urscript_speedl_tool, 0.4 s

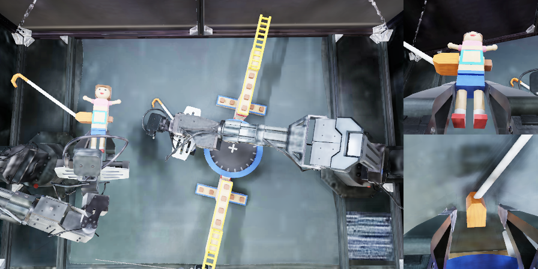R -39 831 82, 5 100 -3, 30 1 95, 48. L -251 632 71, -10 44 89, 97 24 0, 30. Camera 853, -1 99 11, 100 1 0

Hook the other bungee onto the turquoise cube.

speedl(in_tool([0.000, 0.003, 0.000, 0.00, 0.00, 0.00]), a=5) # right
rq_move(68) # right
speedl(in_tool([0.000, 0.000, 0.000, 0.00, 0.00, 0.00]), a=5) # left
rq_move(255) # left
